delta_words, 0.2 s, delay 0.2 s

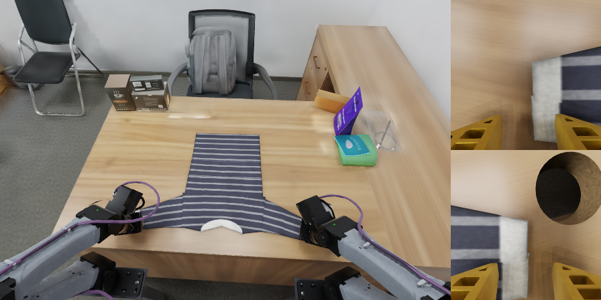R 291 794 231, 20 93 31, 95 -10 -31, 37. L -322 795 265, -15 93 33, 98 11 14, 36. Camera 818, 0 81 58, 100 0 0

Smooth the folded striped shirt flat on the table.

R left 2 down 6 near 6 tipnear 1 ccw 2 tipleft 1 open 1 L right 4 down 5 cw 1 tipright 1 open 1
